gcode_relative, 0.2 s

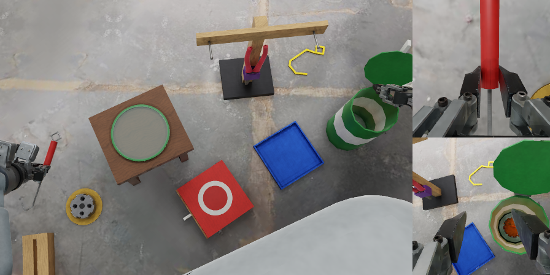R 255 -462 375, 54 -9 -83, -41 -90 -16, 50. L 485 372 78, 24 -19 -95, -61 -79 1, 18. Camera 123 30 1200, 22 -10 -97, -40 -92 0

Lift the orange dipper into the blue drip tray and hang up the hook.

T1 G91 G1 X1.0 Y14.1 Z6.7 A1.5 B-3.3 C3.6 S50.1
T2 G91 G1 X-10.5 Y-8.6 Z23.7 A-1.7 B-1.6 C-1.5 S0.0
